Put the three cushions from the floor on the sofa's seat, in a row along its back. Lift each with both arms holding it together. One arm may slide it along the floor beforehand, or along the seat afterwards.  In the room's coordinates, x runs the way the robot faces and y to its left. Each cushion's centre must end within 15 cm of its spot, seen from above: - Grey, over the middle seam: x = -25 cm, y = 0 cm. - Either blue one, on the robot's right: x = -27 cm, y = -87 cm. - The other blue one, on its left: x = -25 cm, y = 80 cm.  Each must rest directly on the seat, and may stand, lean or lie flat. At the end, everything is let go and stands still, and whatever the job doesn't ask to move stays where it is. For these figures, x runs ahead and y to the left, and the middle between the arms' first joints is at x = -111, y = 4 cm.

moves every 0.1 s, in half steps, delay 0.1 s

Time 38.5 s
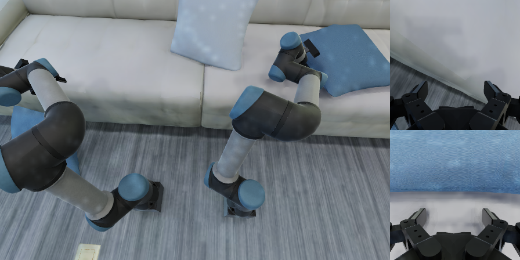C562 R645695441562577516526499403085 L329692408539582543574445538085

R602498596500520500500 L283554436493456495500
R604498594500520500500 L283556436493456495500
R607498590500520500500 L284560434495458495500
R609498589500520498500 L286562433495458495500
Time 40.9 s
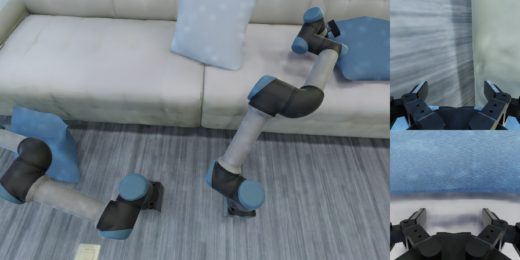C562 R680694471564577501503499400085 L219761375511576564515435574085

L498510500
L498508500
R500496500 L498506500
R500494500 L500506500
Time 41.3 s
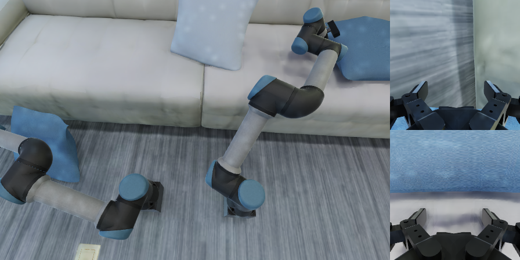C562 R680695471564577501503499400085 L219762375512576564515435574085

R500494500
R500494500
R500496500
hold
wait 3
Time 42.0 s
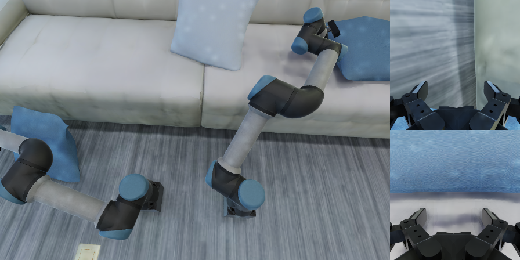C562 R680695471564577501503499400085 L219763375512576564514435574085

hold
L500496500
L498494500
L498494500
L498494502
R488496500 L499502508
R478490500 L502512514
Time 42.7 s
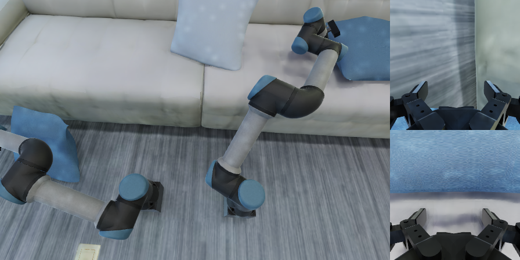C562 R680694471564577501503499400085 L219763375512576564514435574085

R444482493500496502500 L506532527
R411478488497490504500 L510552540
R365478470495482507500 L520558540
R329480456492474511500 L529558533
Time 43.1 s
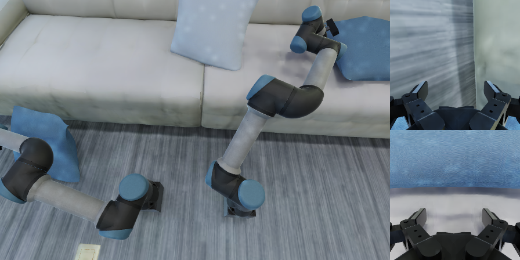C562 R675692470564577502504500400085 L219764378511576565515434574085

R300486437490466513500 L533546522
R284492422490460515500 L537534510
R274498409490456515500 L535518500
R271504400492454513500 L532510493498498500500
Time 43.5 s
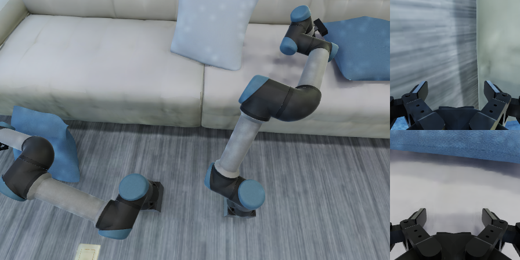C562 R654689464559580507517497401085 L222770381511576564514435574085

R270506396494454513500 L529506482498496498500
R270508392496454512500 L529504472498494498500
R268510391498452510500 L533504461499492496500
R268512391500452510500 L537504449499490496500
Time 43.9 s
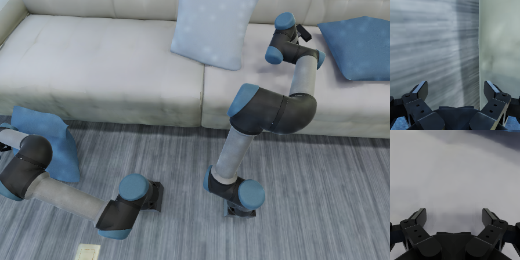C562 R627688452553583516535496406085 L226771379511576564513435575085

R268512393503450509500 L545504436499488494500
R268514395505450509500 L552504427499488494500
R267516397505448507500 L557504422499486494500
R267518399507448507500 L562504419499486492500
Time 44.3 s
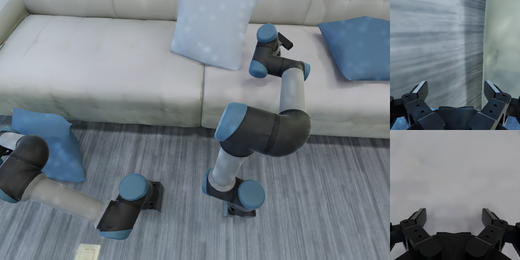C562 R599689440546585527553499415085 L231771372510576564509435575085

R267524401509446508500 L566504420499486492500
R267526401509444508500 L568504418499484492500
R267532401509442508500 L572504420499484492500
R267538401511442510500 L574504421499484492500
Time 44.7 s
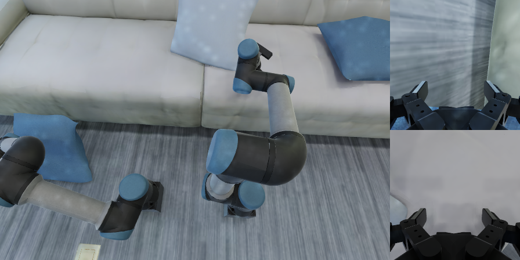C562 R572690428536585539570503429085 L238771363508576565502435576085

R267544401509440509500 L575504423501484492500
R268552404509440509500 L577504425501484492500
R268558404509438509500 L577504425501484492500
R270564404509438509500 L579504428501484492500
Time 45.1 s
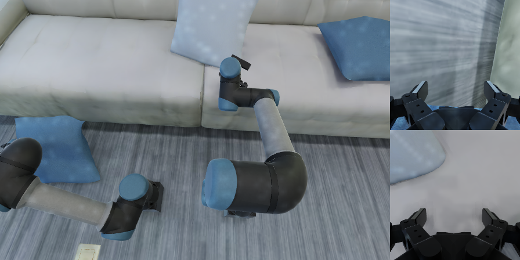C562 R544694417522584550585509448085 L247771354506576565495435576085

R273572402506436511500 L580502430501486492500
R275576403506436511500 L582502432502486490500
R275582401504434513500 L586502435502486490500
R277586399502434512500 L586504435502484490500
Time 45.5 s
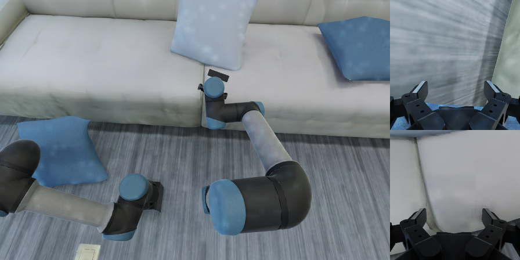C562 R517701407504582557595514472085 L256772345505575566489435575085

R279592399500434512500 L587504437501484492500
R282596398500434512500 L589504439501484492500
R284602396500434512500 L591504442501484492500
R286604394500434512500 L592504444503484492500
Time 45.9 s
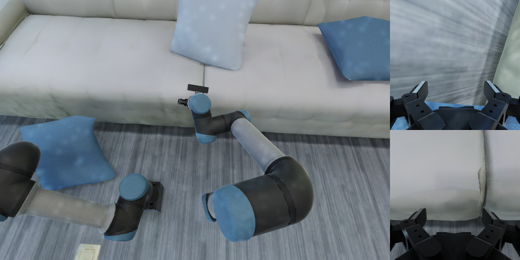C562 R491710396484581556598520499085 L266772338503575566482435574085

R288608393500436512500 L594504446503484492500
R291610391498436512500 L593502448503484492500
R291614389500436512500 L595502451503484492500
R293616387500436512500 L595502453503484492500
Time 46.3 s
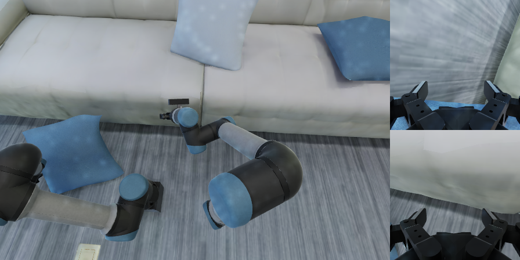C562 R465722384465579550594525525085 L277772331501574567475435572085

R296618384502436512500 L583502461503486492500
R298618384504436515500 L572502467503490492500
R300618384507436517500 L550502478503492494500
R300618384509438520500 L533502485
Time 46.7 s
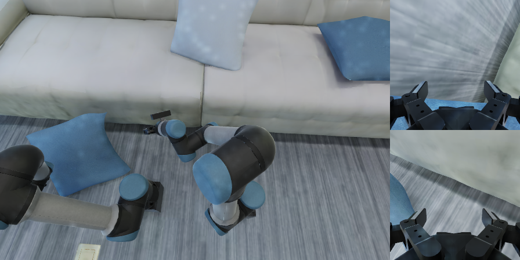C562 R440735372449576540582530549085 L287772326499573568469435569085

R304618387512438524500 L519502493
R306618387516440527500 L511502496
R326610399518446529500 L506502499
R345602408518452529500
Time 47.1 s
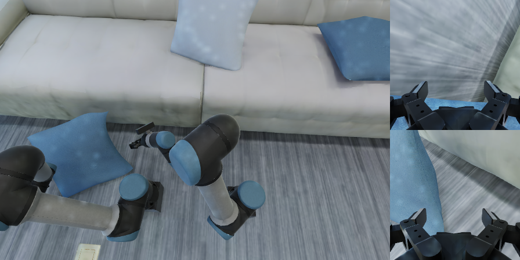C562 R416747359433568529564534569085 L290772325499573569467435568085

R382582426514462525500
R412566441511472518500
R446546459506482511500
R468532473503488507500
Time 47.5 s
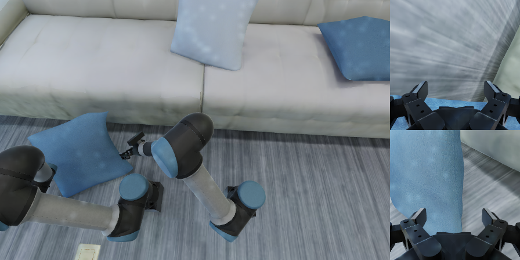C562 R401757351422559521548535581085 L290773325499572569467435568085

R484522483502494502500
R494516489
R497512491
R499512492
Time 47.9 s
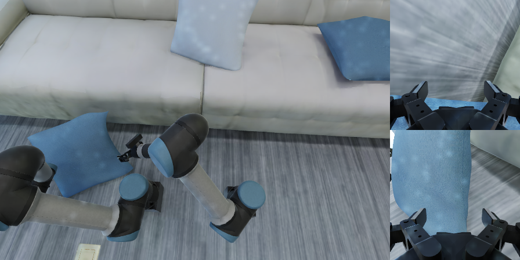C562 R398759349420557519544534583085 L290773325499572569467435568085

R499510494
R501508496
R500504498
hold
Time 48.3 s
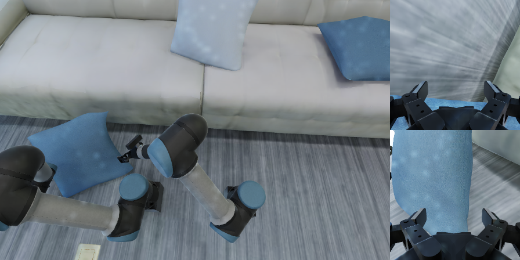C562 R397760348420557519544534583085 L290772325499572569467435568085

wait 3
R501498506 L491500503
R500498510 L485500506500502498500
R496500526501500504500 L461500518501504496500
R489500541503498507500 L441498527501504494500
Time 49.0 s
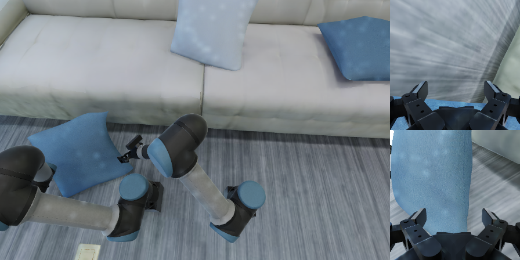C562 R398760348420557519544534583085 L289772325499573569467435568085

R458512546503498507500 L452498535503504492500
R430524545503498507500 L470496538503504492500
R415530535 L497496534503504494500
R409534524 L516496527
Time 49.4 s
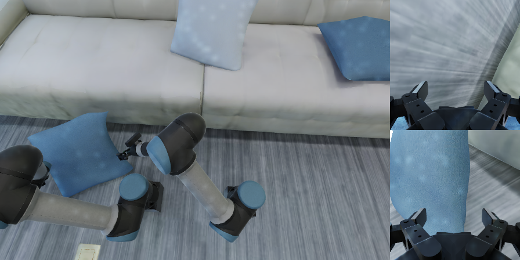C562 R393761353419555519543534584085 L284772329502572569467435568085

R417532513 L527496521
R428528507 L530498515
R443524503 L527496510
R455518501 L523494508
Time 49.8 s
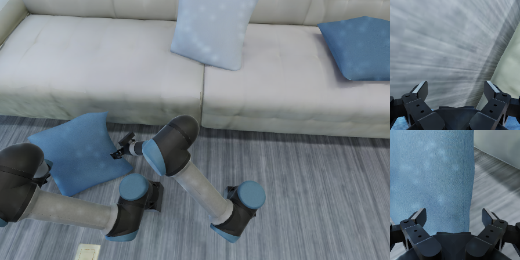C562 R383765355418554519542534584085 L286772331504572570467435569085

R470514499 L515494505
R480508499 L512494504
R488506496 L508494503
R493502495 L506496503
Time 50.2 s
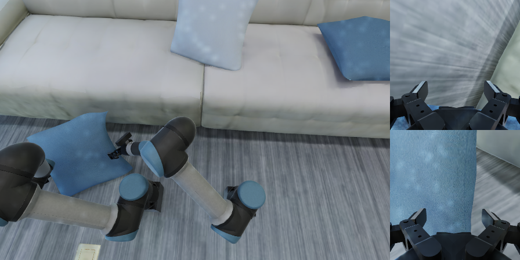C562 R380767356418554519542534584085 L288772332504572570467435569085

R495502495 L506496503
R495502493 L506496503
R495502493 L506496503
R497502493 L506496503
R496490497 L505486507
R496480499 L506476513
R496450510500502500500 L504446527500502500500
R497420518500504500500 L503420541500504500500
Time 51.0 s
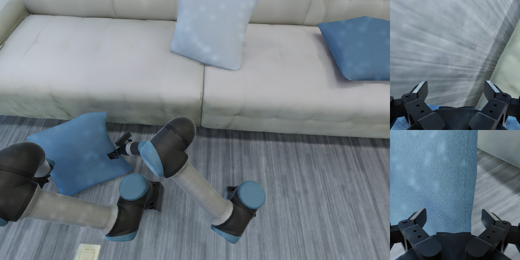C562 R379766356418554520543534584085 L288771332503572570467435569085

R497378532500506500500 L502380563500508498500
R499344542500508502500 L501348579500510498500
R498318550500510502500 L501320595500512498500
R499300557500512502500 L501304604500512498500
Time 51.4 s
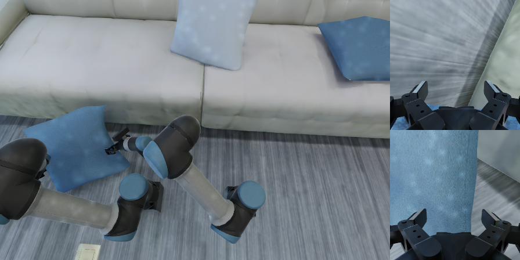C562 R379755360419555522545534582085 L287759338505572569469435570085

R501290559500512502500 L500294609500512498500
R500284563500512502500 L502288614502512498500
R499282567502512502500 L501288616502512498500
R499282569502512502500 L503286618502512500500
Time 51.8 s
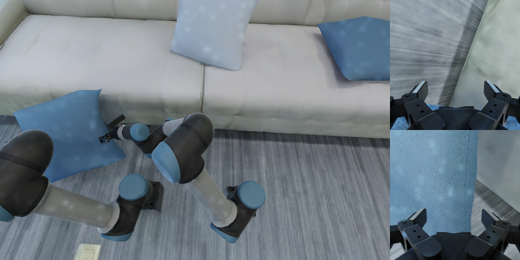C562 R379732368421555526550534580085 L286736351509572569472435571085

R498282573502510502500 L503288620502512500500
R498282575502510502500 L504288622500512500500
R499286581500510502500 L504290626500512500500
R498288585500510502500 L505292631500512498500
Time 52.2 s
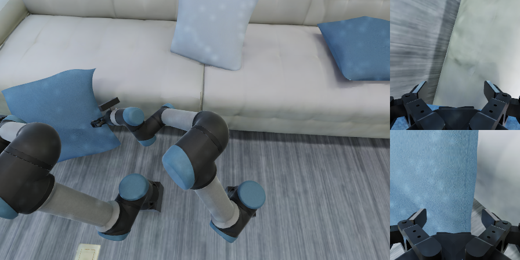C562 R379708377422555530554534577085 L285712365512572568476435572085

R499292595500510502500 L506296639500512498500
R499298603502508502500 L507302645502510498500
R499308621502508502500 L509312657502508500500
R499320633502506502500 L509324668502508500500
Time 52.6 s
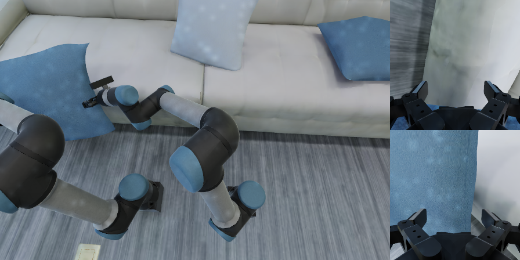C562 R379684389423555533557534575085 L285688380515572568479435573085

R499340654 L509348684500506500500
R498358672 L511366696
R499388690 L510392710
R499410705 L511414721
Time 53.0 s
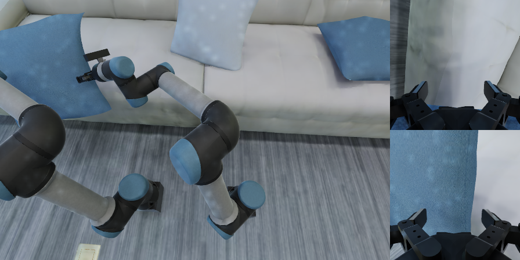C562 R379665407424554536559534573085 L285669401517572567481435574085

R498440714 L511442729
R499464721 L511464733
R499500708 L511498719
R499530694 L511526704
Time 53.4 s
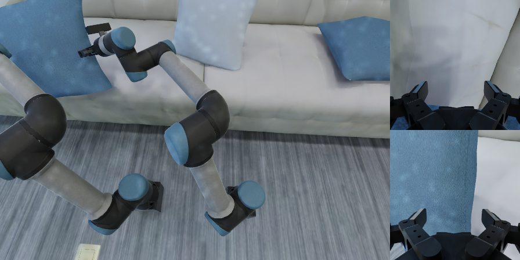C562 R379657433424554536559534573085 L285662427517572567481435574085

R498554650 L511552660
R498572611 L511568621
R497568568 L510564579
R496562538 L508558548
